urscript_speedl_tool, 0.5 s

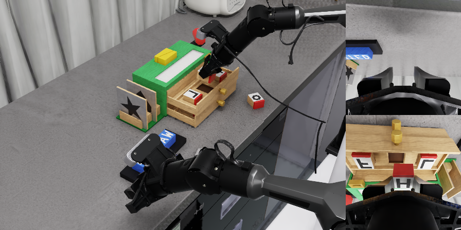R 97 675 1030, -51 82 26, -52 -6 -85, 33. L -75 689 611, -61 67 43, -57 0 -82, 40. Camera 806, 0 63 78, 100 0 0

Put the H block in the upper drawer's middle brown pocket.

speedl(in_tool([0.020, -0.010, 0.036, 0.08, 0.09, 0.05]), a=5) # right
rq_move(255) # right
speedl(in_tool([0.000, 0.000, 0.000, 0.00, 0.00, 0.00]), a=5) # left
rq_move(138) # left
